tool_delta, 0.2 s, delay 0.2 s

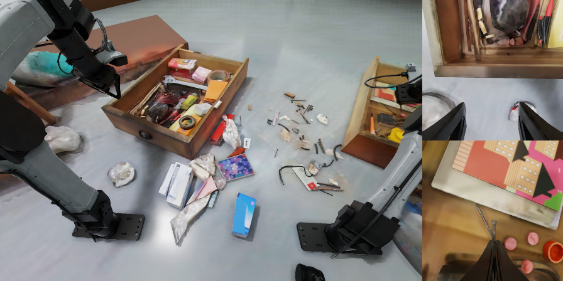R 732 479 528, 34 86 38, 93 -25 -26, 3. L -330 328 446, 0 98 20, 89 9 -44, 52. Camera 557, -3 80 60, 100 4 0

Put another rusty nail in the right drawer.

R491501527500499501497 L500500500500500500500
